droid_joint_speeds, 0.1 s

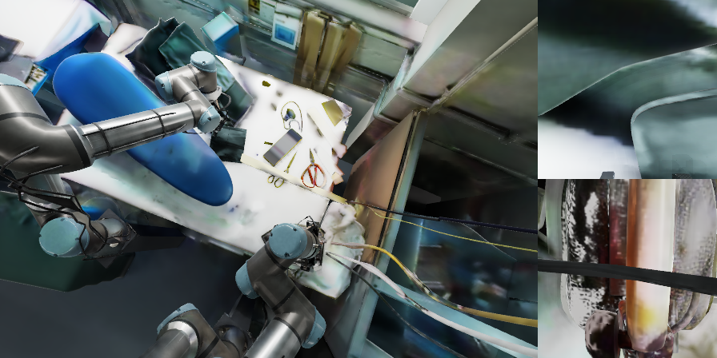R joints 81 -94 127 -137 -108 51, 459 -324 150, 17 -34 -93, 88 47 0, 88. L joints 78 -58 90 -103 -101 150, 573 265 39, -35 -12 -93, 33 -94 0, 36. Camera 385 -192 984, 18 15 -97, 62 -79 0

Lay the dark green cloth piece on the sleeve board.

[0.00, 0.00, 0.00, 0.00, 0.00, 0.00, 0.00, 0.00, 0.01, 0.01, -0.02, 0.00, 0.00, 0.58]
